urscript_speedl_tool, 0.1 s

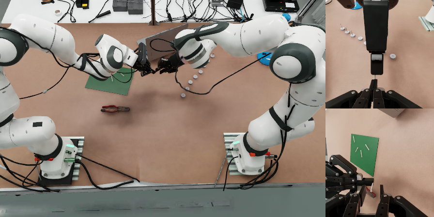R -3 894 633, -70 71 -1, 71 70 1, 31. L -40 913 638, 71 70 0, 1 -1 -100, 2. Camera 1076, 2 91 40, 100 -2 0

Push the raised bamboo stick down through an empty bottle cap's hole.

speedl(in_tool([0.000, 0.000, 0.000, 0.00, 0.00, 0.00]), a=5) # right
rq_move(162) # right
speedl(in_tool([0.000, 0.000, 0.000, 0.00, 0.00, 0.00]), a=5) # left
rq_move(254) # left
